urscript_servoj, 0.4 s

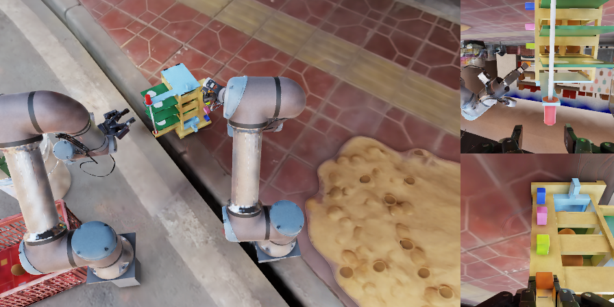R joints 85 -54 118 -199 -67 -20, 686 -122 401, 69 34 -64, -43 90 0, 20. L joints 94 -47 119 -104 -207 152, 569 232 427, 43 -87 25, 90 45 0, 52. Camera -335 -2 1546, 51 -13 -85, -14 -99 6
servoj([1.4814, -0.9492, 2.0580, -3.4693, -1.1680, -0.3558]) # right
rq_move(196) # right
servoj([1.6344, -0.8248, 2.0784, -1.8103, -3.6048, 2.6466]) # left
rq_move(103) # left

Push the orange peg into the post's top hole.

servoj([1.4983, -0.9285, 2.0095, -3.4459, -1.1805, -0.3440]) # right
rq_move(255) # right
